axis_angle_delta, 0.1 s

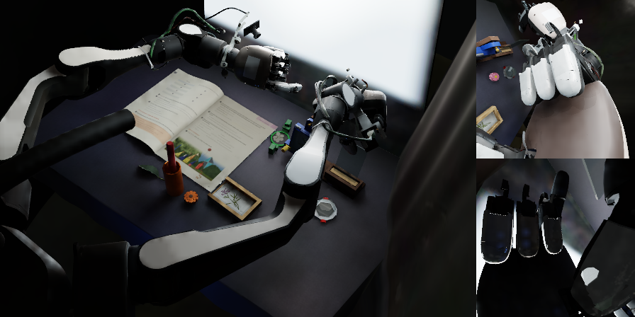R 630 -234 145, -20 3 -98, -97 9 20, 44, tips 21 103 75, 23 34 83, 9 71 10, 26 66 -2, 39 65 -17. L 622 -4 238, 31 -35 -88, -8 -94 34, 88, tips 33 -122 79, 29 -5 84, 25 -66 19, 40 -65 2, 52 -63 -12. Camera -208 -462 1119, 51 36 -79, 58 -82 0

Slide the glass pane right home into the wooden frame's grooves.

right position: -0.5 0.0 -1.3; rotation: -0.44 0.54 0.71 1.0; gripper: 4.0; thumb: 0.0 0.1 0.0; index: 0.0 -0.1 0.0
left position: 0.0 0.0 0.0; rotation: -0.25 0.03 -0.97 0.1; gripper: 9.4; thumb: 0.0 0.0 0.0; index: 0.0 -0.1 0.0
